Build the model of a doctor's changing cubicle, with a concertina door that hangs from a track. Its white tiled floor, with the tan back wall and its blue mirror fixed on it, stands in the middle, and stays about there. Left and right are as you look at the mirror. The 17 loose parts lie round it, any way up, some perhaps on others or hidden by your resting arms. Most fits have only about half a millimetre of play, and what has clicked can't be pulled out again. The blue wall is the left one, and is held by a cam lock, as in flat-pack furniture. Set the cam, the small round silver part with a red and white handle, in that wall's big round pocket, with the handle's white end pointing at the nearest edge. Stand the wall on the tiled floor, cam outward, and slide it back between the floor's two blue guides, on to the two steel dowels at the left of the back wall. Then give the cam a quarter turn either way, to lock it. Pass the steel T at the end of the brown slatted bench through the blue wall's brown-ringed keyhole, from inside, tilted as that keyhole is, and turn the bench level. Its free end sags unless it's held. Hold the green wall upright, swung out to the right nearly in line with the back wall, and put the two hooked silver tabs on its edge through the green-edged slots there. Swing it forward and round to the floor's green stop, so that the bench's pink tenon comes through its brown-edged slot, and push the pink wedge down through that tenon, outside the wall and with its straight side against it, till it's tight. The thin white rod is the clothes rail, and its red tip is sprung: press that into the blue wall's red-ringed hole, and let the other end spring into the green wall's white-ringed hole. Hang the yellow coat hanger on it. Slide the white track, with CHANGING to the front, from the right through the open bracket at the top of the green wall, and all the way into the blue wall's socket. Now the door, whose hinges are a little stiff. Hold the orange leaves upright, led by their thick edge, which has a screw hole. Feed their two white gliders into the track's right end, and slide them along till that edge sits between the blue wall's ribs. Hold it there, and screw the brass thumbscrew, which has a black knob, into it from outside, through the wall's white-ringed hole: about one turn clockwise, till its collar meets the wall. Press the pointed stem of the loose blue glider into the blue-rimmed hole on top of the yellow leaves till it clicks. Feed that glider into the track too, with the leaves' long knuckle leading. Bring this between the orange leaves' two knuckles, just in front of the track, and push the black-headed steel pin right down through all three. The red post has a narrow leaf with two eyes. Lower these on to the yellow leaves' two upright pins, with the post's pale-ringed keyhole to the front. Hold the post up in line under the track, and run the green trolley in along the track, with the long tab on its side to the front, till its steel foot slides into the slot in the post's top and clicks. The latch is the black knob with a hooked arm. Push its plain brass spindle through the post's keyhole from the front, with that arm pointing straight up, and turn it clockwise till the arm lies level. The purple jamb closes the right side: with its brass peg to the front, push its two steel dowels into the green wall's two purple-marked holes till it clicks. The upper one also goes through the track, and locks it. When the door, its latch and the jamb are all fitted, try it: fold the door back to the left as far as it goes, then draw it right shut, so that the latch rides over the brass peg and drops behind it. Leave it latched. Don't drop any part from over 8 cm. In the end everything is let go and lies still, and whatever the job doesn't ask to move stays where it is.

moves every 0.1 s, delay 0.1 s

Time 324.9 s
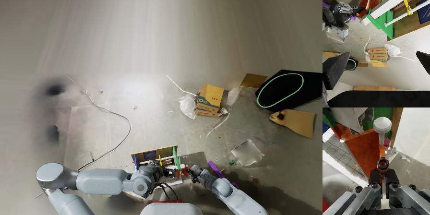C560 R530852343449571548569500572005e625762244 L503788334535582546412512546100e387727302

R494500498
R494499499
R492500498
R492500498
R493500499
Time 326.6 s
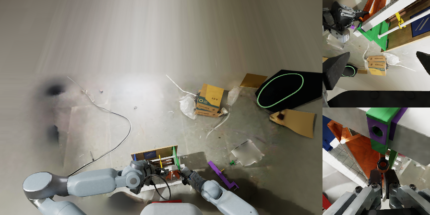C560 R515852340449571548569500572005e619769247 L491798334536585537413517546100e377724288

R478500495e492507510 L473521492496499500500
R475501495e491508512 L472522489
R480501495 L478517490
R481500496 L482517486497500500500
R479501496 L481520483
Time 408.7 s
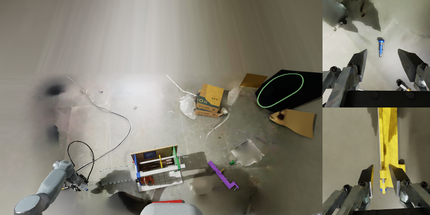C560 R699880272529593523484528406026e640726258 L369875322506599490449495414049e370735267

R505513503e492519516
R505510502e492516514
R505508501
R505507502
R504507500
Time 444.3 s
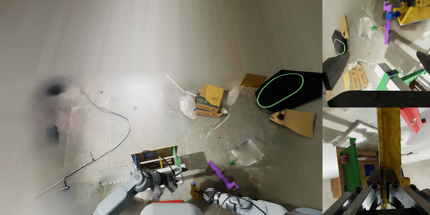C560 R542854313421549536451485414005e637737259 L527821329575561525452577457100e403781251

Re500502495
hold
hold
L500498502506502505500
L499496505512503511500
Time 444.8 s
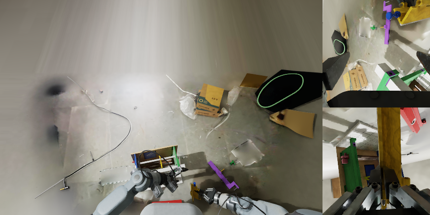C560 R542854313421549536451485414005e637737258 L526822329574562526449576460100e403782252

L500492505515504512500
L502491504515505512500
L501493503514504513500
L501492504514504512500
L501492503514505512500
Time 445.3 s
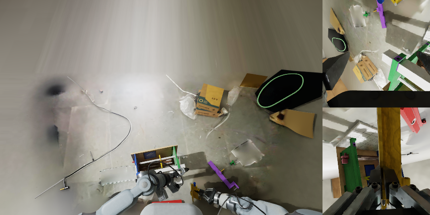C560 R542854313421549536451485414005e637737258 L526819332560569540430570484100e404782257

Re500503494 L500494504514504513500
Re500503493 L501493503514504512500
L502494503514505512500e503498515
L500494504514505513500e503498516
L501494504514504513500
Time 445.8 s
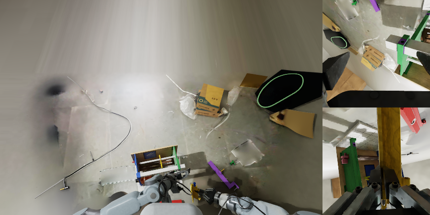C560 R542854313421549536451485414005e637738256 L524816336547569555416553506100e407782263

L501494503514504513500
L501496501514505513500
L500496502514505513500
L500496503514504513500
Re500503494 L499497504514504513500
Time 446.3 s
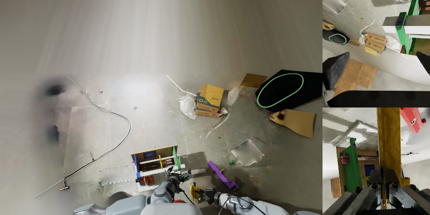C560 R542854313421549536451485414005e637738256 L524812339536561571407529523100e409782268

Re500503493 L499498503513504513500
R497503515501501499496 L499500501507503508500
R493507529503502497496 L501502499502501503500
R491505535505503497496 Le502503493
R495502536508505500496 Le502504491
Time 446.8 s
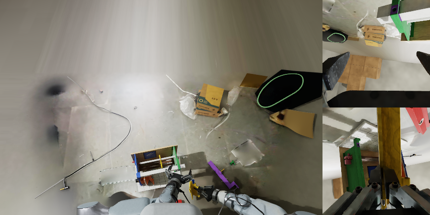C560 R540856321423551539449489414005e635742257 L523811340532555577405515529100e411782270

R498502538509506502496 L499502500
R499502528507505501496
R497499525507506502496
R494495526507507505496e491518495
R493495525506507505496e491520494 Le502503492
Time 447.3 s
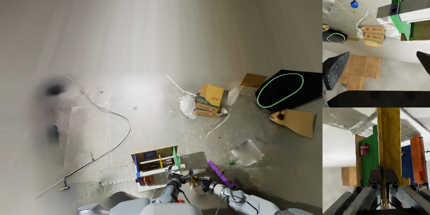C560 R538855337426541553441498419005e632749259 L523811340532555577405515529100e412783268

R497497517504505503496 Le502504491
R495499512503504502496
R493499511503504502496
R491499509503503503496
R493499508502502503496e493513493
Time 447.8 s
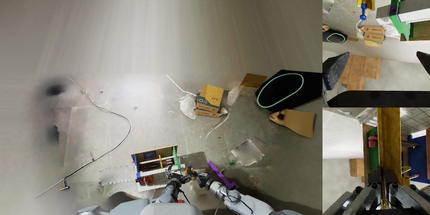C560 R535854343428534561435500424005e628755257 L523811340532556577405515529100e412784265

R495500507502503502496e494512491
R496500507502503501496 Le502503492
R495500506501502501496 Le502504491
R495499507502502502496
R496499506502502502496e494510492
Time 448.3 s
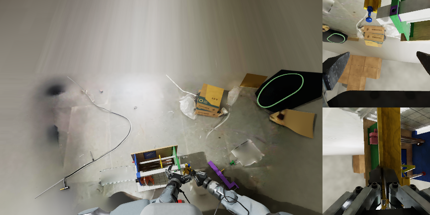C560 R533854346430531564433501426005e626759256 L523812340532556577405515529100e413785264

R498500503e497507491
hold
hold
hold
hold
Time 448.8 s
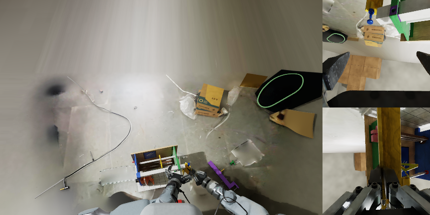C560 R533854347430529565432501427005e624761254 L523811340532556577405515529100e413785264

R497501498
R495502496500500501496
R495502496
R495502496500500502496
R494502496501500502496e493510489
R494503495501499502496e492512487
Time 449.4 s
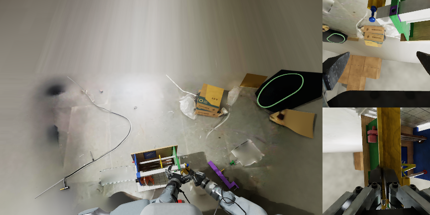C560 R530854345429527565432500426005e623763253 L523811340532556577405515529100e413785264

R498502497
hold
hold
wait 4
R496500500
R492500500
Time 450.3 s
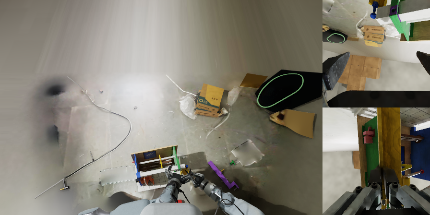C560 R529855345429526565433500426005e621766250 L523811340532556577405515529100e413785264

R491500499
R491499498e496506491
R492500497e495506490
R493499498
R493499498
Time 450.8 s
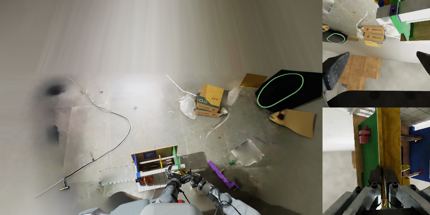C560 R525855344429526565433500426005e620768248 L523811340532556577405515529100e413785264

R493499499
R495500499
R497500499e498503495
Re498502495
hold
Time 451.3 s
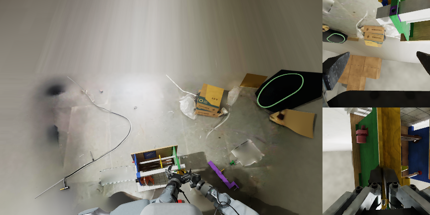C560 R524855344429526565432500426005e619769247 L523811340532556577405515529100e413785264

R496499499
R493499498
R493499498
R497500499
hold
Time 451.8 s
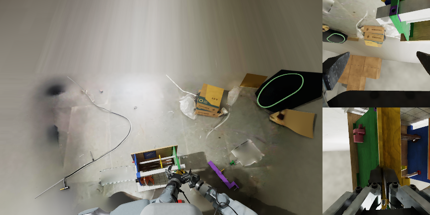C560 R522855343429526565433500426005e618770247 L523811340532556577405515529100e412785263

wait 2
R489501497 L488506493495496497500
R478501494 L476512486491492495500
R478499493 L477509488493493496500
R479499493 L478508488493493496500
R478500494 L473510486491491494500
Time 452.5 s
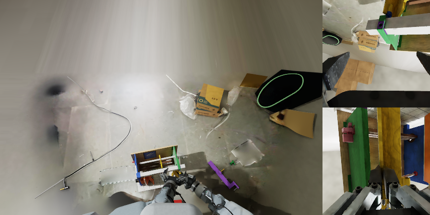C560 R515855342429527565432500426005e615772247 L515816335528562573404523518100e408784257

R479499494 L478508489493493495500
R479499493499501501496 L478508489493493496500e490496478
R478501494 L474510485490492495500e488494475
R479499493500501501496 L478508488492493496500
R479499494 L478507491494492496500
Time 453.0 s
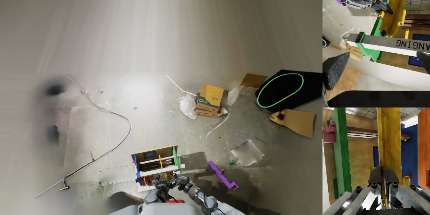C560 R504855340430526566431499427005e611776247 L503822329524571566405531501100e402781247

R477501493500502500496e491506506 L474512486491491494500
R480500493e494504509 L478509489493493496500
R479499493 L477507491494493497500
R478500495500501500496 L474511487491491495500
R479500494 L477510490493492497500
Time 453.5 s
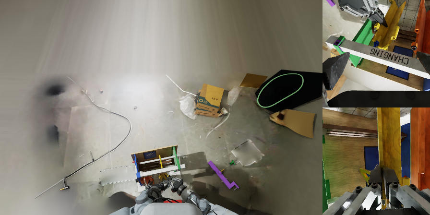C560 R494855338432526568429500429005e608778248 L491828323521579558409537482100e395776241

R490500495e498501509 L479508491494493497500
R499501498e503497512 L479510488493492496500
L477509491494492497500
L488504494496496498500
L489503496497497499500
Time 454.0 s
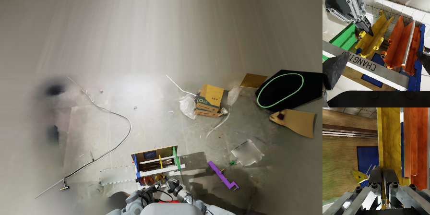C560 R492855337432526568429499429005e606779251 L481832319519584552414539468100e389771236

Re502497509 L490503495497496498500
Re503496511 L489504495497496498500
L492503496497497499500
L492502497498497499500
L493502497498497499500
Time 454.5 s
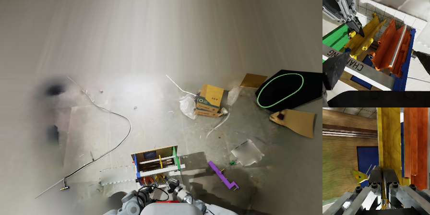C560 R492855337432526568429499429005e607778254 L477834317518586548417539461100e387768234

L493502496498497499500
Re501498508 L494502497498497499500
Re502497509 L495502497
L497500499
hold
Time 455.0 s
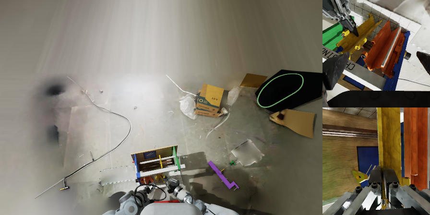C560 R492855337432526568429499429005e607778256 L474835315517587546418539457100e385766233

hold
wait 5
R496500500500498500496
R492501500501496501496
R494501501
R495501501
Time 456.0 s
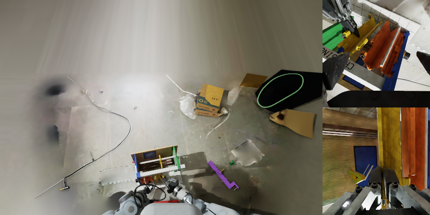C560 R490855337429525566431499427005e607778257 L474835315517587546418539457100e385766233

R494501500
R494501499
R494501500e497500508
R493501499e497500509
R493501499
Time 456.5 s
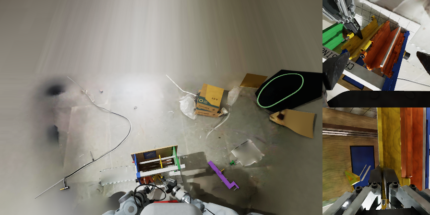C560 R487855336429525566432499427005e606779258 L474835315517587546418539457100e385766233

R497501500
hold
hold
hold
R500501501500500500521
R500500500500499500521
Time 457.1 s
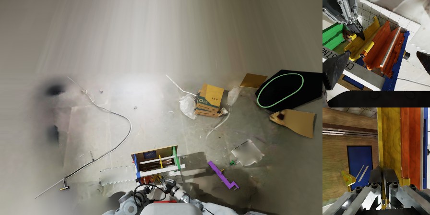C560 R486856336429525566432499427007e605779259 L474835315517587546418539457100e385766233

R500500500500500500517
R500499501500500500505
hold
hold
hold
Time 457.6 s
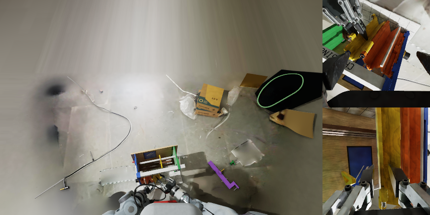C560 R486856336429525566432499427024e605779260 L474835315517587546418539457100e385765234

hold
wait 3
Le493494512
Le486488524
Le484485530
Le486484531
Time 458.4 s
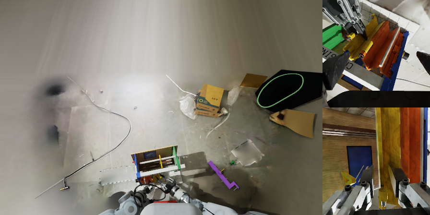C560 R486856336429525566432499427024e605779260 L474835315517587546419539456100e381762241

Le487484532
Le489483532
Le491483532
Le492482532
Le494481532
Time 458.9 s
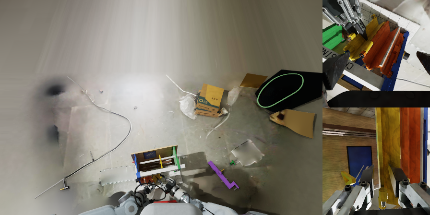C560 R486856336429525566432499427024e605779260 L474835315517587546419539456100e376753256

Le495481532
Le497480532
Le499480533
Le500479532
Le501484525
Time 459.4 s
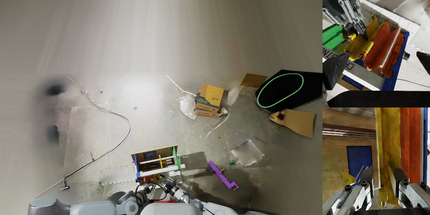C560 R486856336429525566432499427024e605779260 L474835315517587546419539456100e375745270

hold
hold
hold
hold
hold
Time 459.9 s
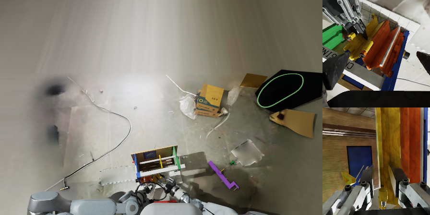C560 R486856336429525566432499427024e606778259 L474835315517587547418539457100e375741273

hold
R510497491 L487506497499493495460
R520494482 L474513494499486490460
R526493476500500500540 L463518491499483491460
R524492474500500500540 L464519491498483491478e486485462
R528492485495500502540 L470515495498486492489e490489468
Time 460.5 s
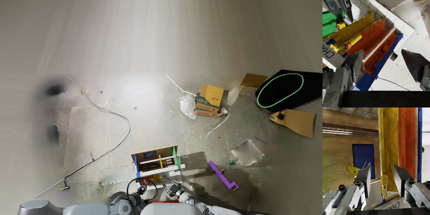C560 R495853329429525566432500427054e613773256 L464840313521585549437550441053e370736264

R532493495490500503540 L472513499499488494500
R535491503490501503536 L477511500499489495500
R520491504495501502523 L484508499499493498500
R520493500496503503509 L485507502500493498500
R527494496493505505500 L484507504500490495500
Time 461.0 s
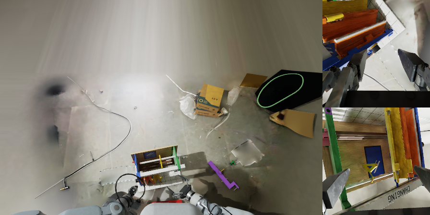C560 R508849328429530564431486429101e623763253 L456844313520584551453554430050e367732256

R537496495492506504500 L478510504499489495500
R524496495495503502500e511487484 L484507503500493497500
R522496494495504503500e510489482 L485506505500493497500
R530496492493507504500 L483507506500490495500e499500490
R537498490492508504500 L479508508500489496500e499500489
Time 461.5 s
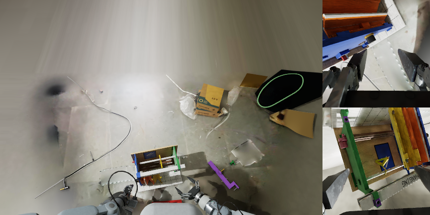C560 R525848325433533567425473439101e629756247 L448847316519582554471557423050e366730253

R520498493495505503500 L486507504500493498500
R520498492496505503500e506490485 L487506506500493497500
R527496491494508504500e508486482 L484507508500490495500
R536498489493509503500 L481507511501488495500
R534496489494508504500 L480508511500488495500
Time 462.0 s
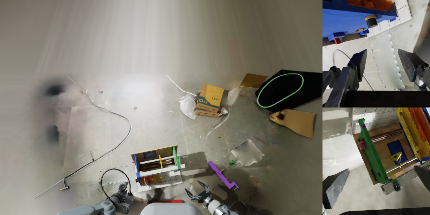C560 R539847321440537571421462452101e634747241 L441850320516581557489559420050e366731250

R534497488493509505500 L481508511500488494500
R530498488494508504500e507484486 L482507512501489495500
R529497488494508504500e506484485 L482508511501488495500
R533497488494510504500 L482508513501487494500
R530498489495508503500 L484507511500489495500
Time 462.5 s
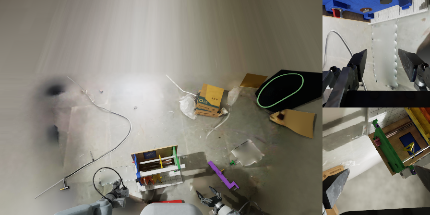C560 R556845315449540576418451470101e638738236 L433854326512579560514559420050e366732249

R528497488495507503500 L484507511500490496500
R532496488495509504500 L485507512501489495500
R535496486494510504500 L483507512501488495500
R534497485494510504500 L483507511500489495500
R534495486494509504500 L484506511500489495500
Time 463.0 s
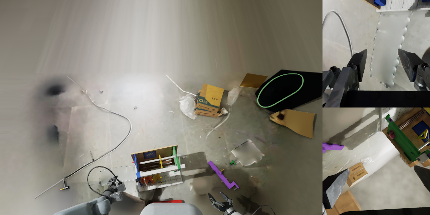C560 R572843309458544580419443488101e640729231 L426857331507578562535556425050e367735248

R535496485494509504500 L484506511501489495500
R524497490496506503500 L489505507501492497500
R523498489496506503500 L488506506500492497500
R530497488495508504500 L487506508500490496500
R535497485494509504500 L484506511500489496500
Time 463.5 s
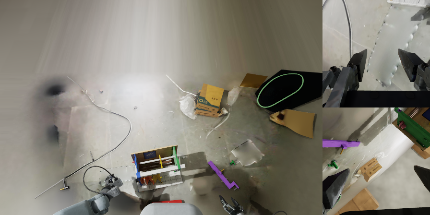C560 R586841304466547581424436505101e641720229 L420860335502578562552553433050e368737248

R524499489496506502500 L489504508500493497500
R510501494 L485505510501490496500
R502500498 L480509512500484494500
L476510515500482493500
Re499500489 L475509516501482493500
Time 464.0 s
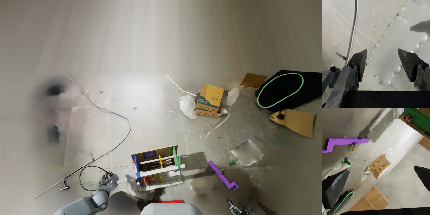C560 R592840301469549581425434511101e642716230 L413864341496579561571546447050e369742248

Re498500486 L474509516500482493500
R502501498 L475509515500482493500
R501501499 L475507517500481494500
R501501498 L475508517500481494500
R501501498e497501483 L476508517500481494500
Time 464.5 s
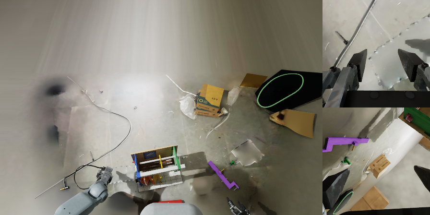C560 R592840301469549581425434511101e641716226 L402869348486581557590534473050e373749249

R501501499e496502478 L474507517501481494500
R504501499 L475506517501481494500
R502500500 L474506517500481494500
R501501498e495502481 L474506517500481494500e509512510
R501501498e493503475 L474506517500481494500
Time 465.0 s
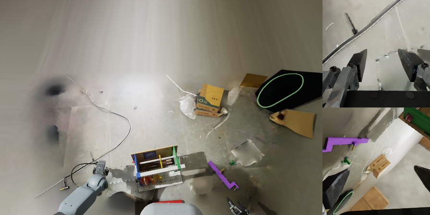C560 R591840301468549581425434511101e639717220 L392873355478584550597522506050e377756251

R504501499 L474506517500481494500
R503500500 L475506516500482494500
R501501499e493503481 L482503510500489497500
Re491505475 L484503508500490498500
R504501500 L485505507500488497500
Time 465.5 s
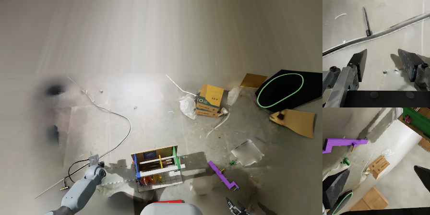C560 R591840301469549581426434511101e637719212 L383876361474587543594514530050e382762255

R503500500 L484504509500488497500
R502501499e493503484 L488502506500493498500
R501501499e491504480 L490501505500494498500
R503500499 L491502504500494498500e501499508
R503500500 L491501505500494498500e501499509
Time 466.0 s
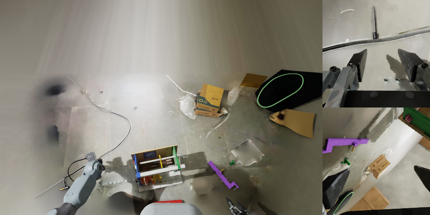C560 R592840301469549581425434511101e633720205 L379877365473588538590509544050e385765258

R501501498 L490501504500494499500
R501501498e493503487 L490502503500494498500
R501501498e492504485 L492502504500494498500
R503501500 L492500504500495499500
R502501500 L496500502
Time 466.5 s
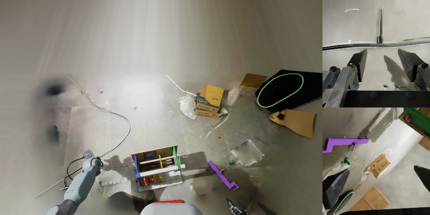C560 R592840301469549581426434511101e632721202 L376878367472589535585506552050e386766261

L498500500
L498500500
L498500500
L498500500
L498500500
L498500500
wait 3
